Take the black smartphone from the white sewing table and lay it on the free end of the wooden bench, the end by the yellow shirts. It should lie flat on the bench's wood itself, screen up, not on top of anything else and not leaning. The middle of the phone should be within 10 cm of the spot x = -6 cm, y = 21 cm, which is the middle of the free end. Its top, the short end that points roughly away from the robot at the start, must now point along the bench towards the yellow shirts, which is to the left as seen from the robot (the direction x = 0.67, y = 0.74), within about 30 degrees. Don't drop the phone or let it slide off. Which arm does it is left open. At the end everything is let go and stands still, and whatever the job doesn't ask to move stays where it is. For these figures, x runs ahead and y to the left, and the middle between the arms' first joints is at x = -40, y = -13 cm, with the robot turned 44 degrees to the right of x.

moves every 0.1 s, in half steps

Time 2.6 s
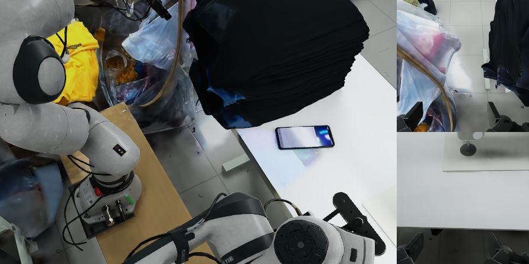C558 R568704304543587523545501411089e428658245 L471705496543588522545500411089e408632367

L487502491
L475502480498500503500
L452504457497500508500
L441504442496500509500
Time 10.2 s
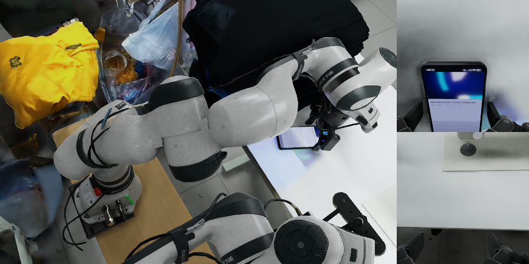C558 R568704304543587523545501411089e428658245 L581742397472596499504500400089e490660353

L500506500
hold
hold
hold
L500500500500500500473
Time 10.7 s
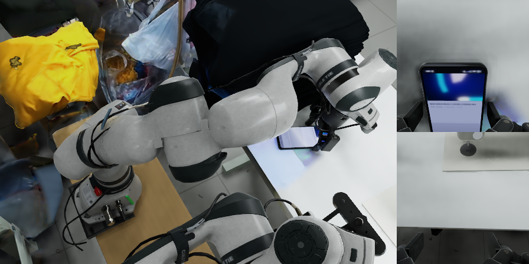C558 R568704304543587523545501411089e428658245 L581743397472596499504500400087e490660353

L500500500500500500473
L500498500500500500476
L500500500500500500485
L500500500500500500485
L500500500500500500485
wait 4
L500492500
L500486500
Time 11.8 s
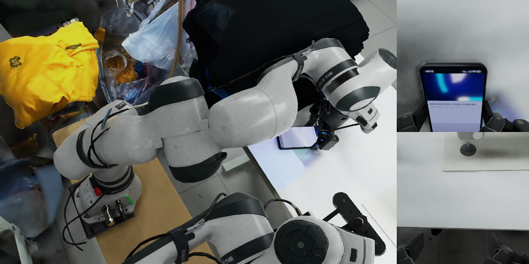C558 R568704304543587523545501411089e428658245 L581742397472596499504500400077e490660353

L497470498
L492458494
L486454492
L481458492
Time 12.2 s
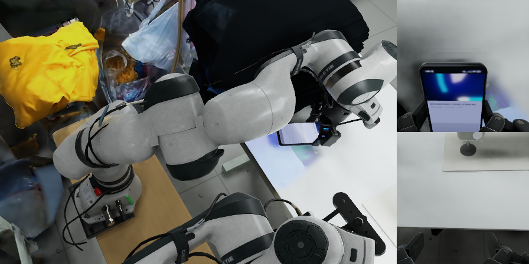C558 R568704304543587523545501411089e428658245 L579735396473596499504500400077e488658353

L486480495
L494494498
hold
hold
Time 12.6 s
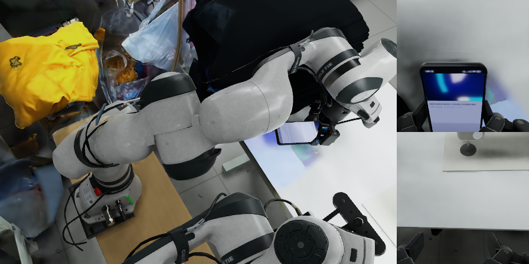C558 R568704304543587523545501411089e428658245 L578734395472596499504500400077e486656352

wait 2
L494496488501494498490
L486494475502490497490
L468492448506480492490
L454492434510472490490
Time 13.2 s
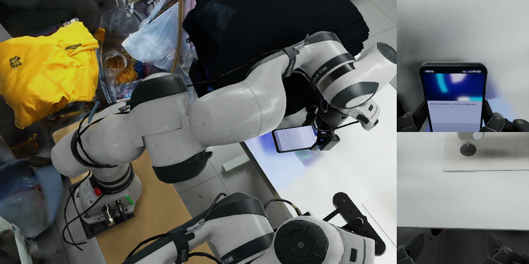C558 R568704304543587523545501411089e428658245 L575732388476597499516503401077e480652349

L438492418511466488490
L429490414510460485490
L422490419510456482490
L417492423509456484490e373486434
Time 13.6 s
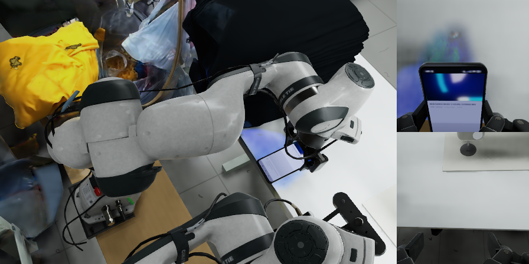C558 R568704304543587523545501411089e428658245 L561730371486599501545507411077e457645337

L416494432508458486490e377510424
L417494437509458484490
L414494445507456483490
L412496451504456483490
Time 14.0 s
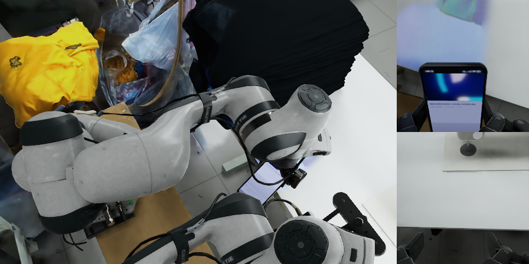C558 R568704304543587523545501411089e428658245 L544729358496600503572505430077e432651323

L410494462503456485490
L406496466503456485490
L404494477501456484490
L404496484499456484490
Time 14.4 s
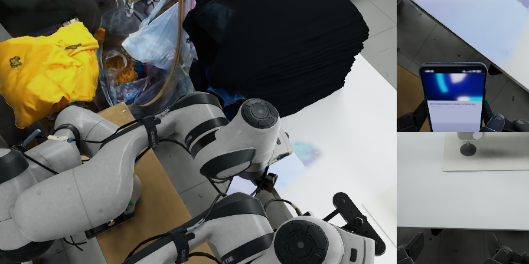C558 R568704304543587523545501411089e428658245 L525728352505600506591498458077e408665314

L405496497498456486490
L408494506499456487490
L409492522499456487490
L409492532496454488490e410580525
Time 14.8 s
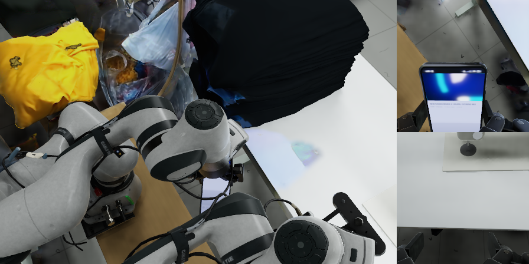C558 R568704304543587523545501411089e428658245 L507726355511599508599489490077e388684314

L411492558495454489490e424562532
L414492571494456491490
L421492596493460493490
L428492606495464494490e483532507
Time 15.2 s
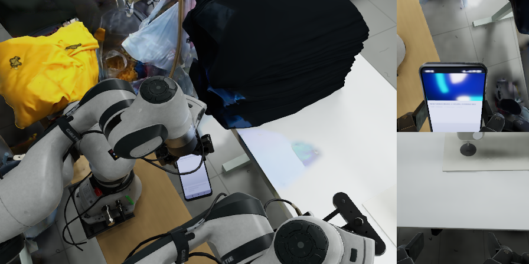C558 R568704304543587523545501411089e428658245 L490725371515599508596484523077e378695317

L439494616495472497490e495498504
L441496613494478498490
L444502615494480498490
L445502620496484499490
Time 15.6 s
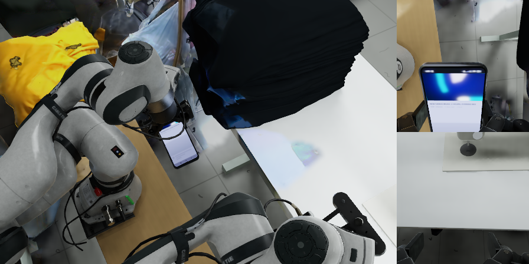C558 R568704304543587523545501411089e428658245 L478725395515599508590483539077e382693316

L444506619496490499490e559436475
L443512616493492500490e557412491
L439520611492494501490
L436524609492496501490
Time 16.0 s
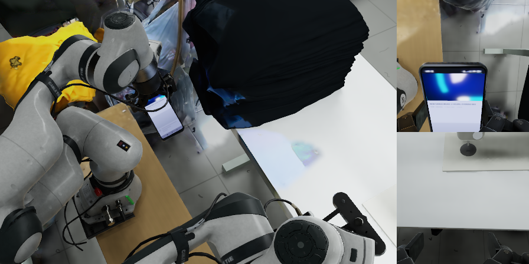C558 R568704304543587523545501411089e428658245 L465728418513599504588486546077e395676314

L428530603491498503490
L424534598489498502490
L417546584486500502490
L410550576486500502490
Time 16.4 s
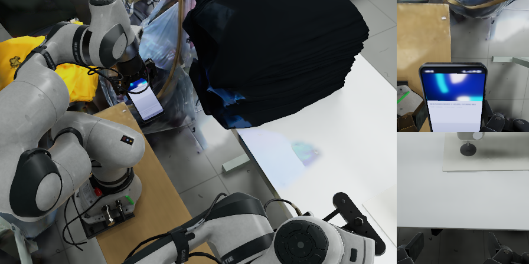C558 R568704304543587523545501411089e428658245 L448737437511599496587492549077e408653325

L403562555487500501490
L401566541487500501490
L401576516488502499490
L401580506488502499490
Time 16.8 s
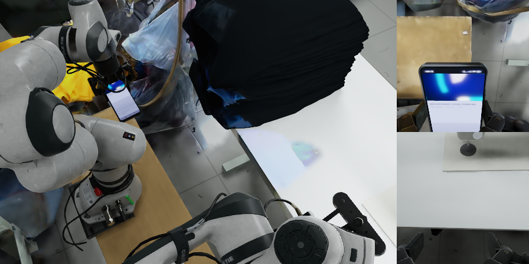C558 R568704304543587523545501411089e428658245 L430749443510599488587497549077e414640340

L410590493490502498490e522458581
L414596487490502498490
L428606481491500499490
L436610480492500497490
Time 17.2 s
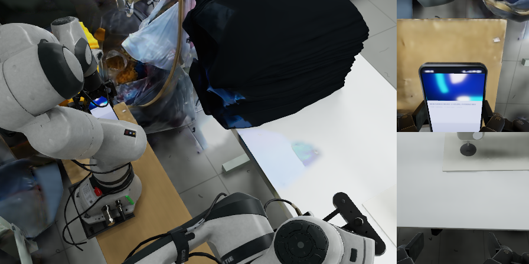C558 R568704304543587523545501411089e428658245 L412768441512597480587500549077e417632358

L454612482495502497490
L468608487497502498490
L484594491497500498490
L490582493
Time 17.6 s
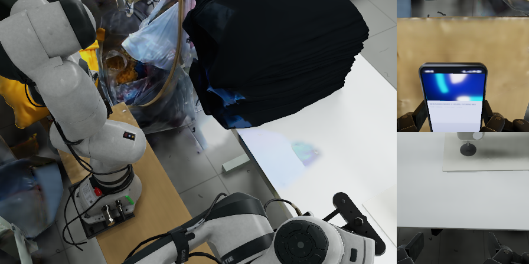C558 R568704304543587523545501411089e428658245 L404792437513596476587500549077e420630391

L496560499
L498548499
L503530500
L501520498
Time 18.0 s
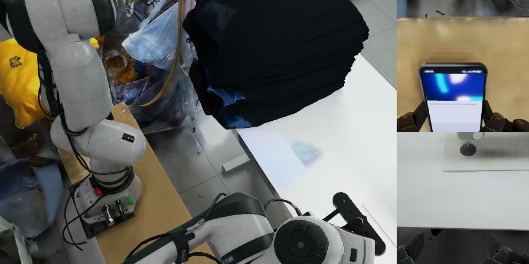C558 R568704304543587523545501411089e428658245 L404801436513596476587500549077e426633408

L501508498
hold
hold
hold
L501506498
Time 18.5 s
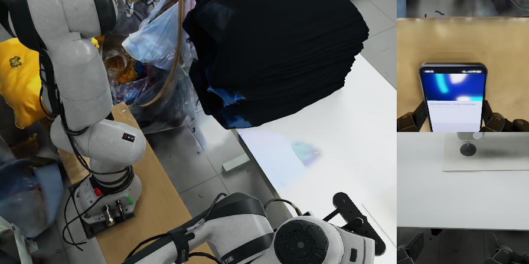C558 R568704304543587523545501411089e428658245 L404801436514596476587500549077e427634409

L501510498
L500512500
L499508502
L499506502
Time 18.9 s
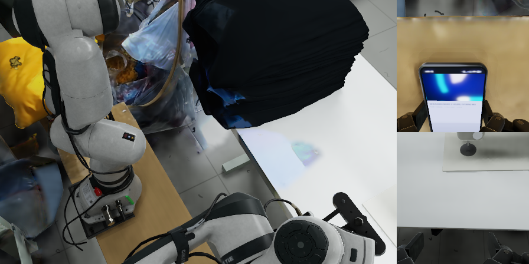C558 R568704304543587523545501411089e428658245 L404803436514596476587500549077e427635412

L498508499
L500508500
L500508500
L500500500
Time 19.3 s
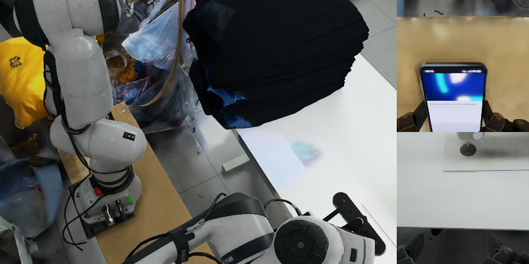C558 R568704304543587523545501411089e428658245 L404804436514596477587499549077e427636413

hold
L500498500
hold
hold
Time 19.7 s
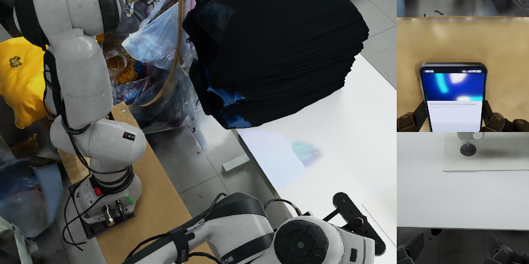C558 R568704304543587523545501411089e428658245 L404804436514596477587500549077e427636413

hold
hold
L501498498500498500514
L501498498501498498512
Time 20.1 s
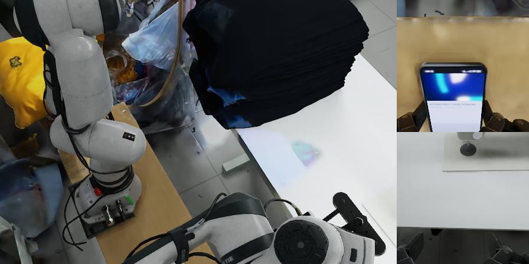C558 R568704304543587523545501411089e428658245 L404804436514596477587500549080e427635413

L501498498501500498512
L500500500500500500505
L500492500
L499484502
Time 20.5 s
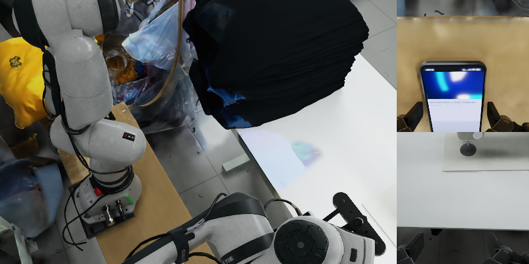C558 R568704304543587523545501411089e428658245 L404803436514596477587500549089e427635410

L498466503
L498454503
L498438503
L498430503
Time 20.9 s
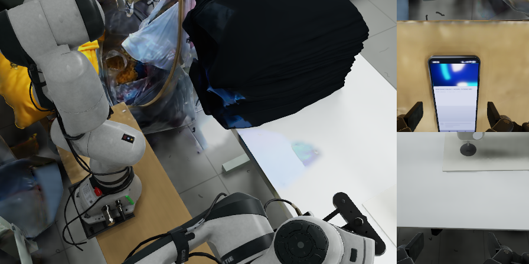C558 R568704304543587523545501411089e428658245 L404793438514596477587499549089e421630395

L495434504
L495442504
L496460502
L498470503
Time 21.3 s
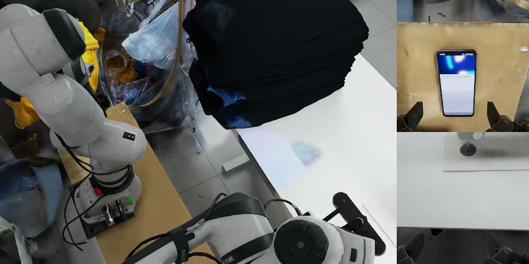C558 R568704304543587523545501411089e428658245 L403782438514596477587499549089e416629378

L497488500
hold
hold
hold
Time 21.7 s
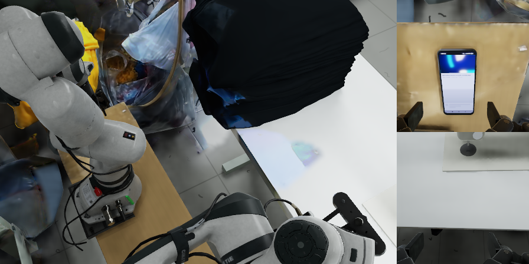C558 R568704304543587523545501411089e428658245 L403781438514596477587499550089e416629376

hold
hold
hold
hold
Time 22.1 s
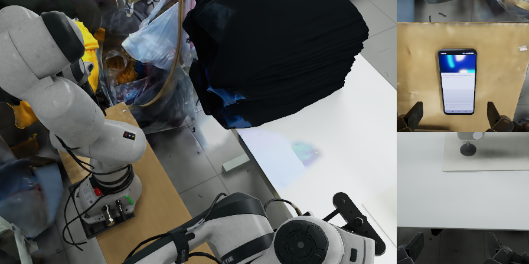C558 R568704304543587523545501411089e428658245 L403781438514596477587499550089e416629376

hold
hold
hold
hold
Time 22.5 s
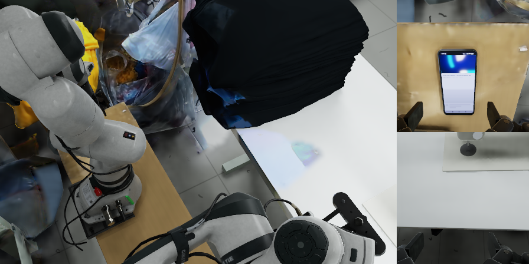C558 R568704304543587523545501411089e428658245 L403781438514596477587500550089e416629376

hold
hold
hold
hold
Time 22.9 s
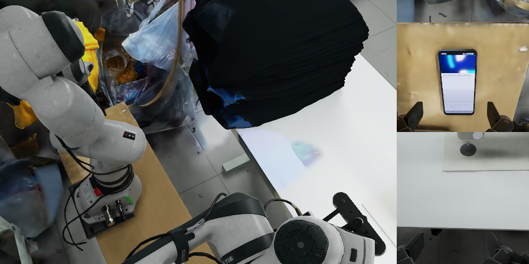C558 R568704304543587523545501411089e428658245 L403781438514596477587500550089e416629376

done
